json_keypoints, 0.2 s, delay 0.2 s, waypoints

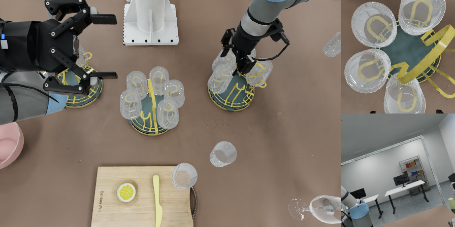R 594 -65 539, 1 100 0, 94 -1 -33, 87. L 388 258 204, 1 -8 -100, 94 34 -2, 80. Camera 834 -16 815, -40 9 -91, 7 100 7
{"right": {"points": [593.0, -185.5, 539.3, 543.7, -64.9, 557.1, 645.0, -66.0, 521.6]}, "left": {"points": [386.8, 268.1, 323.4, 434.5, 275.1, 202.7, 340.7, 241.5, 204.9]}}

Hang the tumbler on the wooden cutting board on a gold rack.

{"right": {"points": [593.2, -185.2, 538.7, 543.4, -64.8, 555.8, 645.0, -65.7, 521.1]}, "left": {"points": [387.0, 268.5, 359.8, 435.0, 275.8, 239.4, 342.1, 242.1, 240.9]}}
